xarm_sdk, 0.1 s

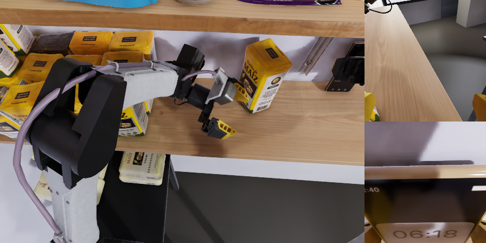R 550 -425 108, 89 2 -46, 3 -100 0, 79. L 346 -87 117, -27 -93 -24, -95 30 -8, 93. Camera 59 0 569, 49 10 -87, 11 -99 -6
right.set_servo_cartesian([550.3, -424.8, 108.4, -179.9, -62.7, 1.4])
right.set_gripper_position(713)
left.set_servo_cartesian([346.4, -86.6, 116.7, -162.3, -75.4, -124.4])
left.set_gripper_position(843)

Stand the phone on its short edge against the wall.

right.set_servo_cartesian([549.2, -424.8, 107.2, -180.0, -62.8, 1.5])
right.set_gripper_position(846)
left.set_servo_cartesian([346.4, -86.7, 116.7, -162.3, -75.3, -124.3])
left.set_gripper_position(850)
